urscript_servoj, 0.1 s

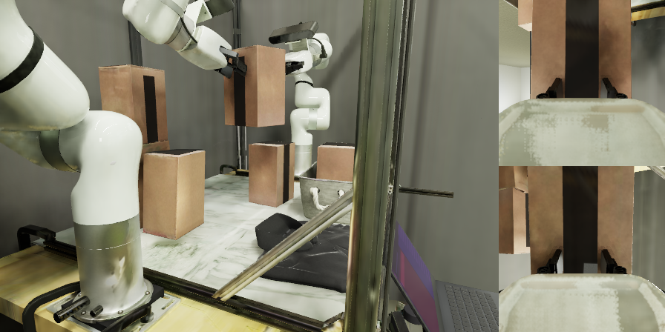R joints 14 -29 -43 -80 31 90, -48 -23 430, 32 88 -35, -94 34 0, 50. L joints 8 -50 -29 -64 28 72, 0 102 429, -31 -86 -39, 94 -34 0, 51. Camera -413 853 330, 44 -88 -19, -90 -44 0
servoj([0.2520, -0.4980, -0.7556, -1.3977, 0.5481, 1.5723]) # right
rq_move(110) # right
servoj([0.1377, -0.8782, -0.4988, -1.1135, 0.4909, 1.2520]) # left
rq_move(109) # left

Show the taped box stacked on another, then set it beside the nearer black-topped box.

servoj([0.2249, -0.4607, -0.7800, -1.3022, 0.5119, 1.4840]) # right
rq_move(111) # right
servoj([0.1340, -0.9088, -0.4780, -0.9765, 0.5082, 1.1227]) # left
rq_move(113) # left
